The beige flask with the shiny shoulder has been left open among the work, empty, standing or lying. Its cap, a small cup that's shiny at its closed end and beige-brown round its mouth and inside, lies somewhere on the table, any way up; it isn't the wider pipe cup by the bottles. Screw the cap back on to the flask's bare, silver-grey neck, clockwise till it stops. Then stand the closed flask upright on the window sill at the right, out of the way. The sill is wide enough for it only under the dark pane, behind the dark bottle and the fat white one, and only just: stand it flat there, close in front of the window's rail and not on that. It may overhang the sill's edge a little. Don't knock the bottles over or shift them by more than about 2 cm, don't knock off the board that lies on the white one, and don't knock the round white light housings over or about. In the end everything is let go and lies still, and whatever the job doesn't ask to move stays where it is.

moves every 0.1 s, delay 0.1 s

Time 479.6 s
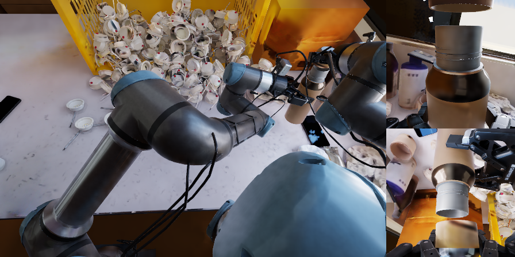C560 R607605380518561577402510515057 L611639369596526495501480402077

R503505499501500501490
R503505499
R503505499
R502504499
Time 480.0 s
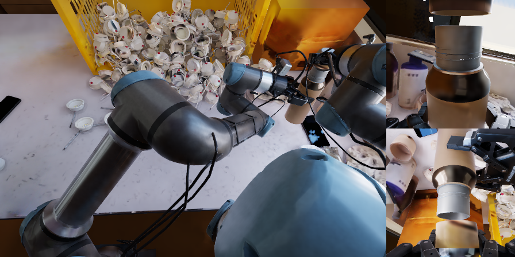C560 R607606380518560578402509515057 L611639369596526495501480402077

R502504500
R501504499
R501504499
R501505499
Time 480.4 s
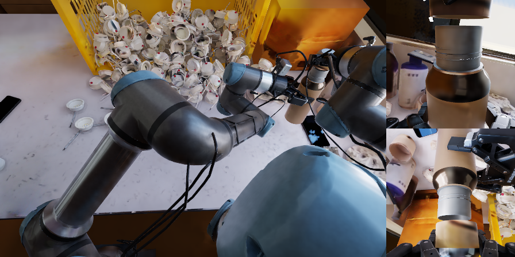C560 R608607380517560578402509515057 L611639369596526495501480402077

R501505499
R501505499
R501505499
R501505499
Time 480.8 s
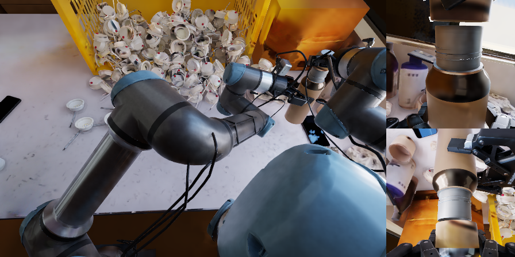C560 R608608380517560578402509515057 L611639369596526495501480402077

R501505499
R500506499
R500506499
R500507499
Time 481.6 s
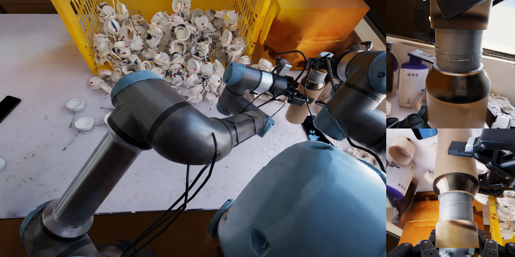C560 R608610379518560578402509515057 L611639369596526495501480402077

R501505499
R500505499
R500505499
R500505499
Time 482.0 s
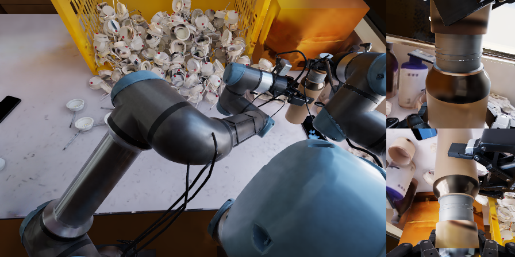C560 R608611379517560578402509515057 L611639369596526495501480402077

R500505499
R501505499
R501505499
R501505499
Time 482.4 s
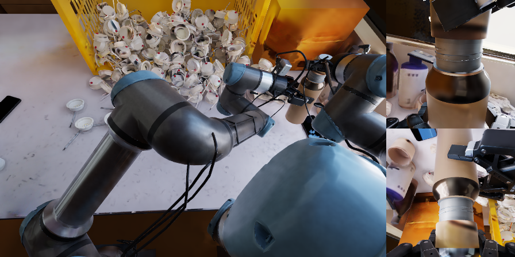C560 R608612379517560578402509515057 L611639369596526495501480402077

R501505499
R501505499
R501505499
R501505499
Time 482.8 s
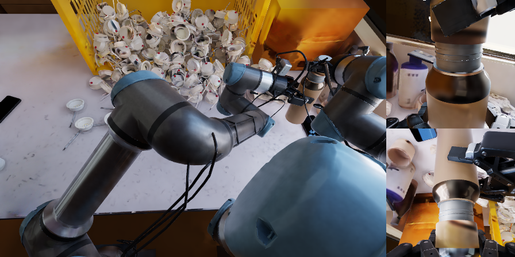C560 R608613379517560578402509515057 L611639369596526495501480402077

R501505499
R501505499
R501505499
R500505499
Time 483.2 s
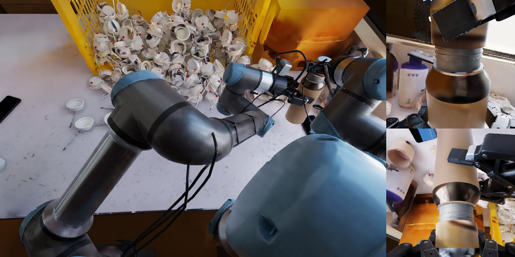C560 R608613378517560578402509515057 L611639369596526495501480402077

R500505499
R501505499
R501505499
R501505499
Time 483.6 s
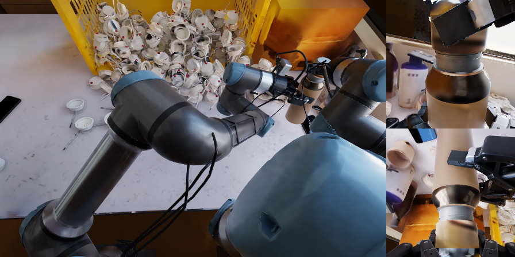C560 R608614378517560578402509515057 L611639369596526495501480402077

R501505499
R501505499
R501505499
R501505499
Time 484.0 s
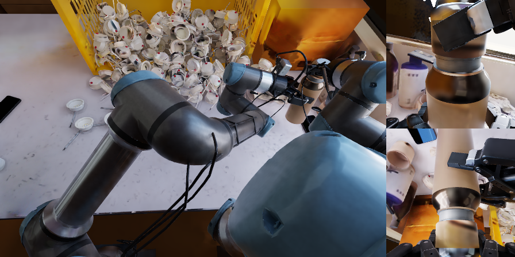C560 R608615378517560578402509515057 L611639369596526495501480402077

R501505499
R501505499
R501505499
R501505499
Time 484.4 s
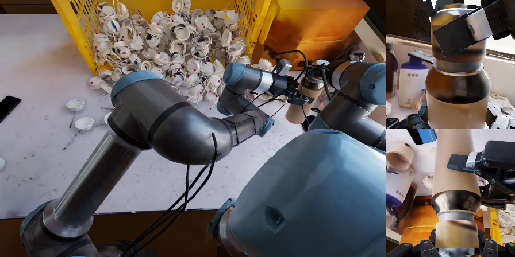C560 R608616378517560578402509515057 L611639369596526495501480402077

R501505499
R501505499
R501505499
R501504499
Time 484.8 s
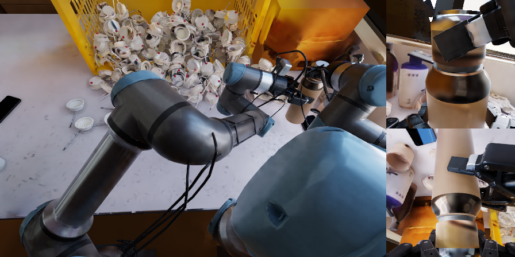C560 R608617378517560578402509515057 L611639370596526495501480402077

R501504499
R501504499
R501505499
R501505499
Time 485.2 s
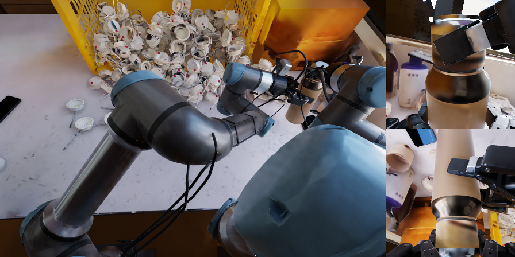C560 R608618378517560578402509515057 L611639370596526495501480402077

R501504499
R501503499
R501502499
R501502499
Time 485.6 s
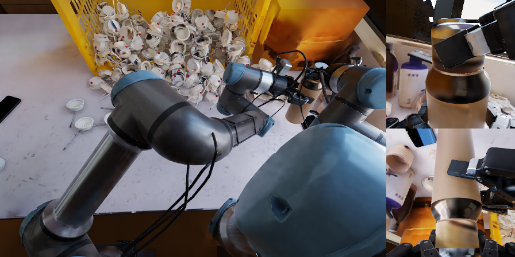C560 R608619378517560578402509515057 L611639370596526495501480402077

R501502499
hold
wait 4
R500501500499500500523
R500501499498500500523
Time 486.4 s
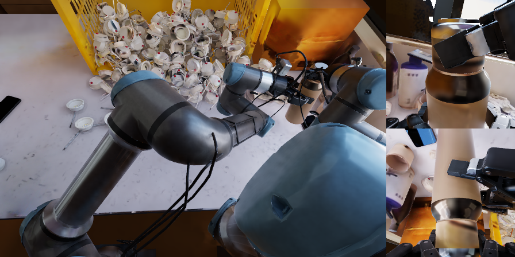C560 R608619377517560578402509515057 L611639369596526495501480402077

R500501499494500501523 L500500502501499500490
R500501498491500501523 L501500503502498500490
R500501497484500502523 L501500505504497499490
R499498497480499503510 L501501506506496499490
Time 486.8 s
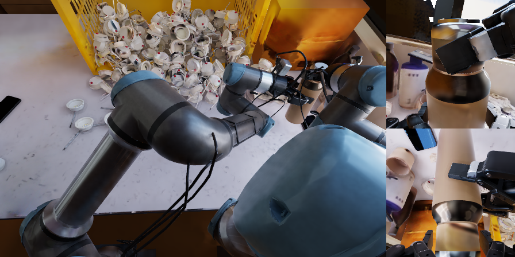C560 R609620377517563576401509515075 L611639370596526496501481402077

R499498496475499503500 L502501506507496499490
R499497496473498503500 L502501507508495499490
R499497496478498502500 L502501505506496500490
R499497496478498502500 L502501505506496500490
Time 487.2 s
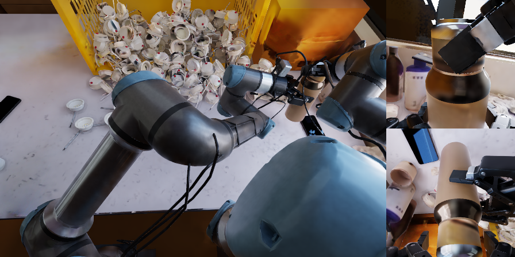C560 R609620376515577563401509513080 L611639371597526501504486401077

R499498497479498502500 L501501505506496500490
R499498497480499502500 L501500505505497499490
R499498498480499501500 L501500505505497499490
R499497498481499501500 L501500504505497499490
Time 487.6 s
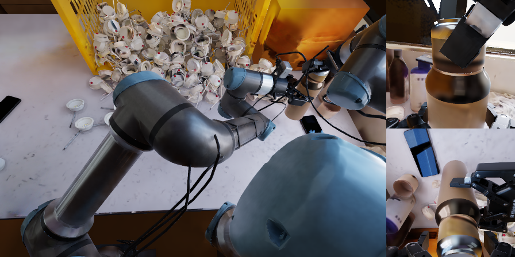C560 R609620376512587548401509510080 L612639373597525505507490401077

R499497498482499501500 L501501504505497499490
R499497498484499501500 L501502504504497500490
R499498498484499501500 L501503504504497500490
R499498498484499501500 L501503504504497500490
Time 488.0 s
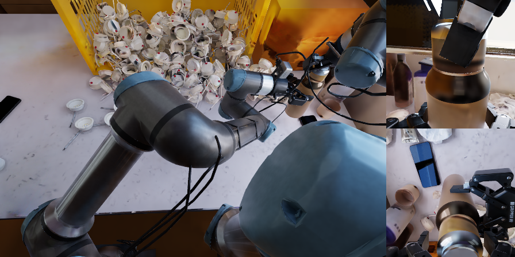C560 R609619375511593535401509508080 L612638374597524508510494401077

R499498499484499500500 L501502504504497500490
R499498499485499500500 L501502504504497500490
R499497499485499500500 L501502504504497500490
R499497499484499500500 L501502504504497500490
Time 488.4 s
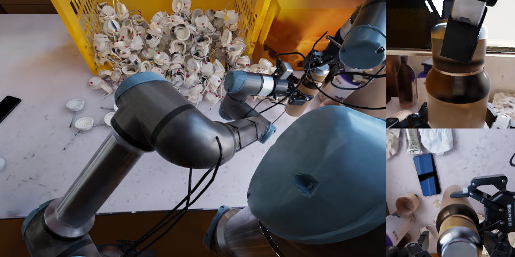C560 R609619375511597522401509506080 L612638375597523511512498401077

R500497499484499500500 L501502504504498499490
R500498499486499500500 L501502503504498499490
R500498499488499500500 L501503503504498500490
R499498500492500500460 L501503502
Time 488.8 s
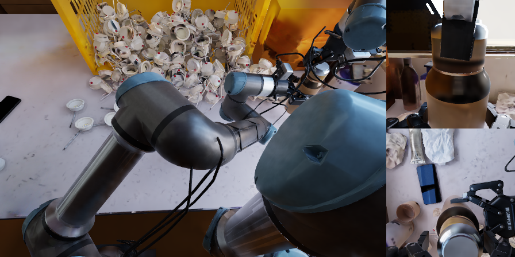C560 R609619374510599510401510504080 L612638376596522514514501401077

R499498500495500500460 L501503501
R499498500497500500460 L501504500
L501503500
R499499500499500500460 L500502500
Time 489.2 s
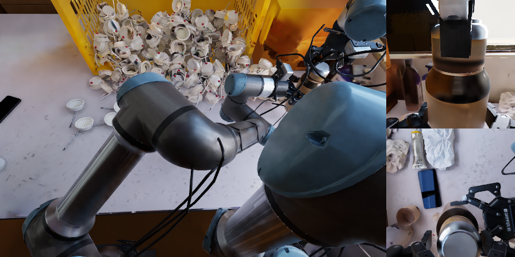C560 R609619374510599504401510503066 L612638376596522515515503401077

R500499500500500500460
R500500501500500500460
R500500501500500500460
R500500501500500500460
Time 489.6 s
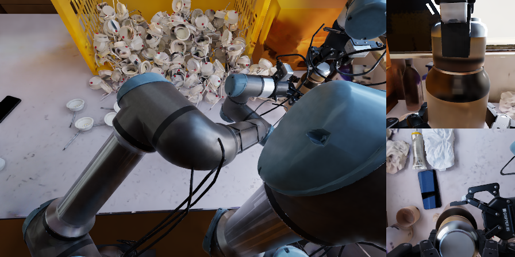C560 R609618374510599504401510503058 L612639376596522516515503401077

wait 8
R500500500501507500490
R500501500502515500490
R500501500503522501490
R500502500503526501490
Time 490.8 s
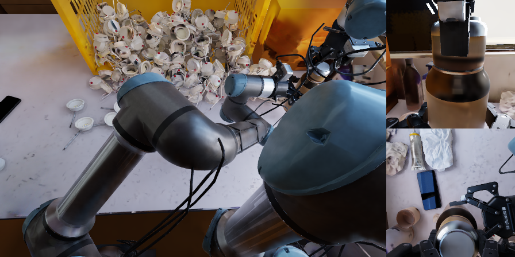C560 R609618374510599504401510508058 L612639376596522516515503401077

R500502500503529501490
R500503500503530501490
R500503500503531501490
R500504500503531501490
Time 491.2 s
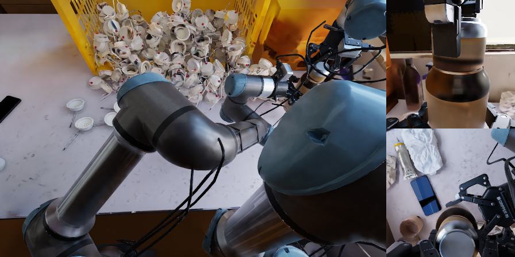C560 R608619374510599504405509531058 L612639376596522516515503401077

R500504500503531501490
R500504500503531501490
R500503500503531501490
R500503500503531501490
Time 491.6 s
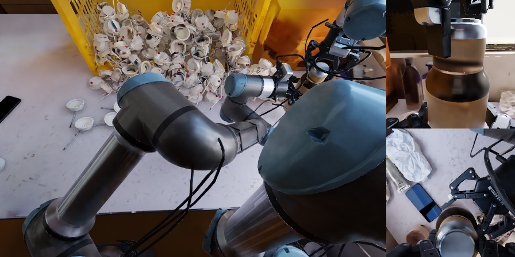C560 R609619374510599504416507554058 L612639376596523516515503401077

R500504500503531501490
R499504500503530501490 L501498500
R499504501504530501490 L501498500
R499504501503530501490 L501498500
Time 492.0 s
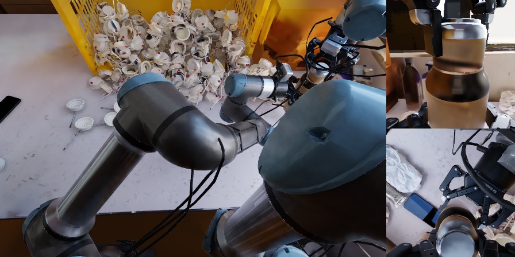C560 R609619374511599504433505574058 L612639376596523516515503401077

R499503501503531502490 L501497500
R499503500503531502490 L501497500
R499503500503531502490 L501496500
R499502500503531502490 L500496499
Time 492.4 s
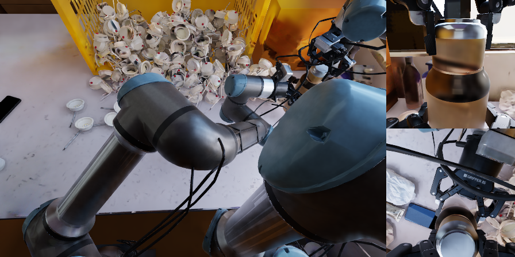C560 R609620375511599504454502589058 L612640376596523516515503401077

R499502500503531502490 L500496499
R499502501503531502490 L500496499
R499502501503531501490 L501496499
R500502501503531501490 L501496500
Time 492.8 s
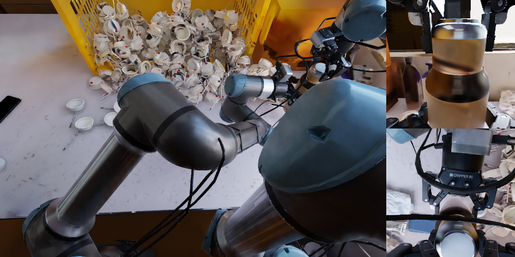C560 R608620375510599503478499598058 L612640376596523516515503401077

R500502501504531501490 L501496500
R500502501504531501490 L501496499
R500502501504531501490 L501496499
R500502501504531501490 L501496499
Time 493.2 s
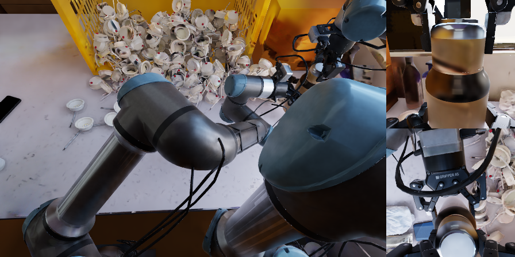C560 R609620375511599503504496600058 L612640376596523516515503401077

R499502501503531502490 L501495499
R500500500500500500490 L501496499
R500500500500500500490 L501496499
R500499499500495500490 L501496499
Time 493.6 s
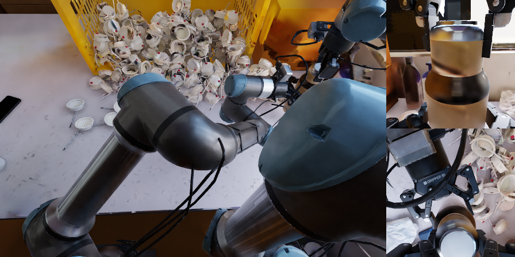C560 R609620375511599503524494597058 L612640376596523516516503401077

R500499499500497500490 L501496499
L501496499
L501496499
L501496499
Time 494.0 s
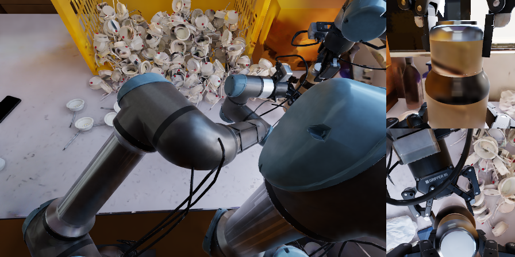C560 R609620375511599503520494598058 L612640376596523516515503401077

R500500499500503500490 L501497499
R500500499501507500490 L501497499
R500500500501511500490 L501497499
R500500500502513500490 L501497500
R500500500502514501490 L501497500
R500500500500500500490 L500497500
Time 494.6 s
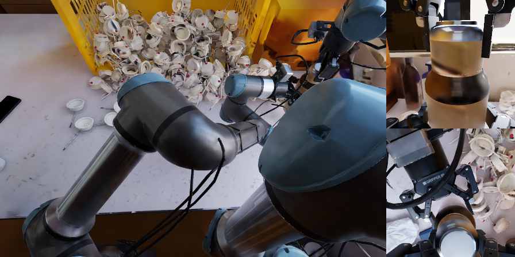C560 R609620375511599503527494596058 L612640376596523516515503401077

R500500500500500500490 L500498500
R500500499 L500498500
L500498500
L500498500
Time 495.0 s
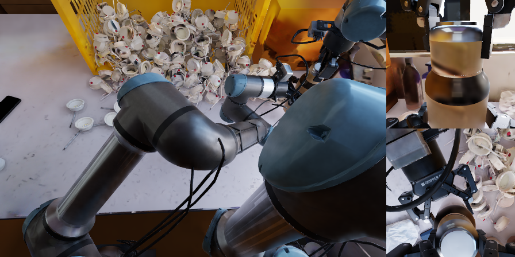C560 R609620375511599503529494595058 L612639376596523516515503401077

L500498500
L500498500
L500498500
R500499499500500500530 L500498500
R500497499500500500530
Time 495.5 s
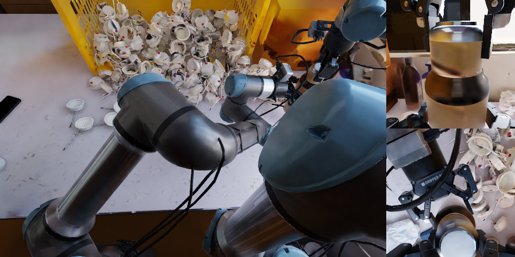C560 R609620375511599503529494596058 L612639376596523516515503401077

R499488499500500500530
R497478498500500500530
R496467499501500503529
R494458499501500505516
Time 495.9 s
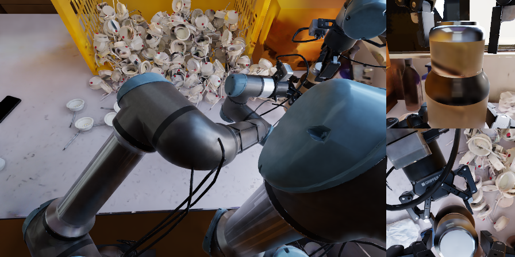C560 R609618375511599503529494596078 L612639376596522515515503401077

R494462501502499512500
R495468502502499517500
R496478503503498522500
R497488505503498524500
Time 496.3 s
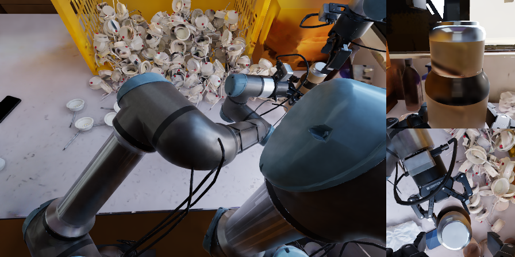C560 R607609375503600504529495596088 L612639376596522516515503401077

R498494504503498521500
R498497505504498522500
R498499504504498522500
R499500504503499520500
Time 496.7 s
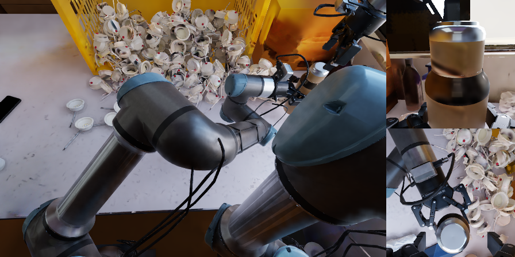C560 R606607376485599507528498596088 L612639376596522516515503401077

R498499503503498522500
R497499503502498523500
R497498502502498521500
R497498501502499519500
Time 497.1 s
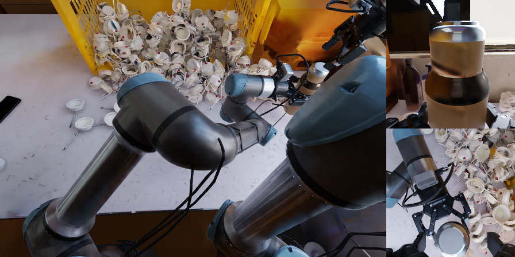C560 R606607377467594508526501597088 L612639376596522516515503401077

R497498500501499518500
R496498500501499518500
R496498499501499516500
R496497499501499516500
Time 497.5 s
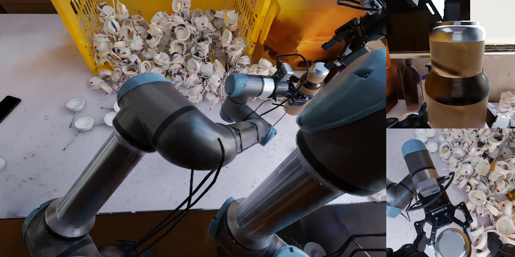C560 R605606377453588509525504597088 L612639376596522516515503401077

R496497499501498516500
R497497499501498516500
R497498499501499514500
R498498499500499513500
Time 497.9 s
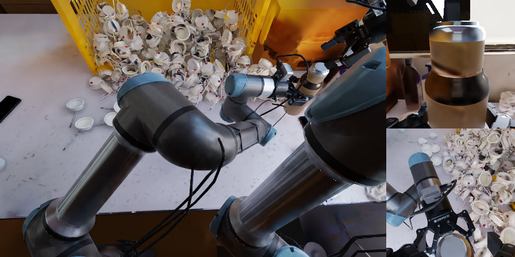C560 R604606377441581509523506597088 L612639376596522516515503401077

R498499500500500509500
R499499500500500506500
R500499500500500503500
hold
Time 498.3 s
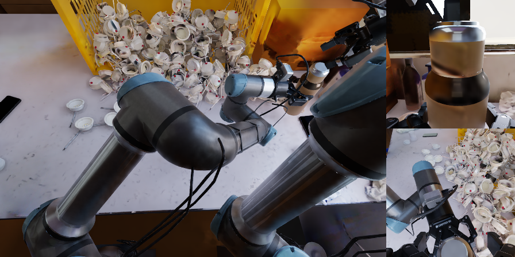C560 R603605377435575508521508597088 L612639376596522516515503401077

hold
hold
hold
hold
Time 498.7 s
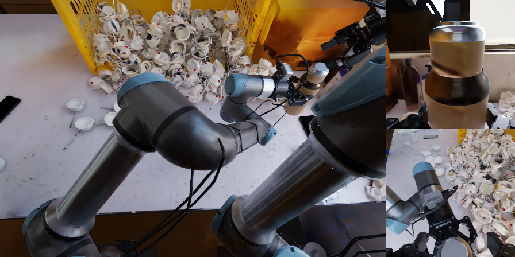C560 R603605377434575508521508597088 L612639376596522516515503401077

L498496500499501498490
L496492501499502497490
L490481502497506493490
L484471503496509490490
L477458504494513486490
L471448505493515483490
